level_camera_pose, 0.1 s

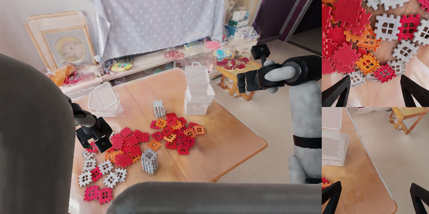R 340 362 477, 14 68 72, 98 -21 1, 89. L -246 556 339, 0 100 -1, -76 -1 -66, 66. Base. Camera 680, 0 72 69, 100 0 0
R585591369514568572598479501089 L439639335500600499424499434066 B500500500

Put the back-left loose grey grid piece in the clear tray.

L435641333500600499416500446068
